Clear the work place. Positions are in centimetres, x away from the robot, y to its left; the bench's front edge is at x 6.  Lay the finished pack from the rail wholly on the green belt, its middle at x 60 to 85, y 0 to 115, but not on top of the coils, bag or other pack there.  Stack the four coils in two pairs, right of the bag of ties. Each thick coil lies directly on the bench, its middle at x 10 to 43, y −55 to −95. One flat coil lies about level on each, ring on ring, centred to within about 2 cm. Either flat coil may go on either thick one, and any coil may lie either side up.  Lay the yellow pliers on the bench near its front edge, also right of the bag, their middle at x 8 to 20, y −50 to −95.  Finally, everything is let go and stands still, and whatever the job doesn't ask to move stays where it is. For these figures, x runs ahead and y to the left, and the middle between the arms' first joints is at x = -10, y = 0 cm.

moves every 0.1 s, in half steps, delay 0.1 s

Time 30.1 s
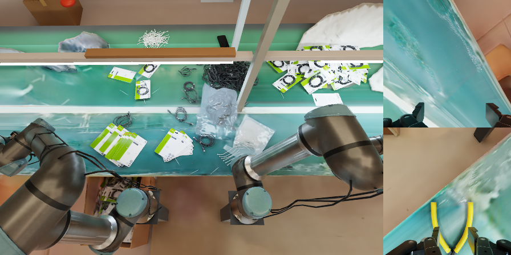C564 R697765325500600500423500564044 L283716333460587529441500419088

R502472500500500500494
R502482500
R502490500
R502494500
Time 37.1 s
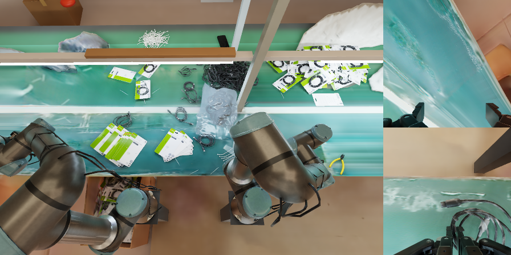C564 R627762332500600500400500499009 L283716333459587529441500419088

R714512515500524500490
R736520512500526500490
R689520507500520500490
R626518502500514500490
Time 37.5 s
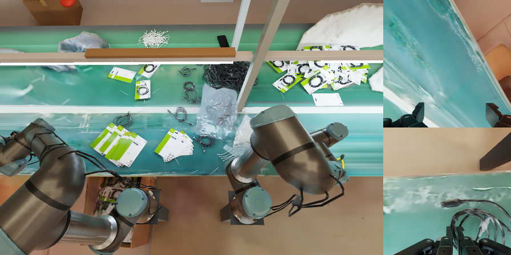C564 R650763334500600500400500508009 L283716333459587529441500419088

R570512501500508500490
R533508500
R515504501
R506504500
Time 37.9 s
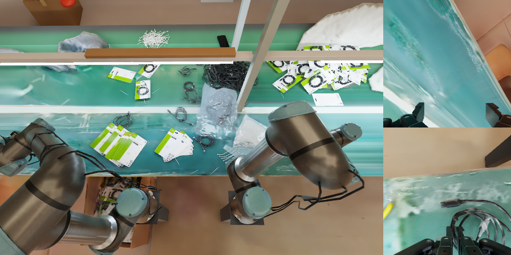C564 R658764334500600500401500511009 L283716333459587529441500419088

hold
hold
hold
hold
